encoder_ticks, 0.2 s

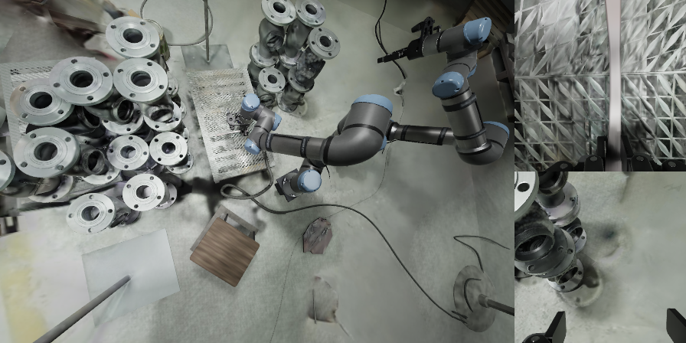R joints -72 -54 -112 -78 82 16, 376 -316 594, 47 0 -88, 0 -100 -1, 88. L joints -56 -101 -126 -44 90 -42, 445 400 208, 0 0 -100, 97 -24 0, 18. Camera 139 709 1172, 4 -27 -96, -47 -85 22
1233,1437,778,1166,2977,2234,88,1412,904,614,1551,3073,1568,18

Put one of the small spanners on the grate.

1233,1437,778,1166,2977,2234,88,1412,895,611,1563,3073,1568,31
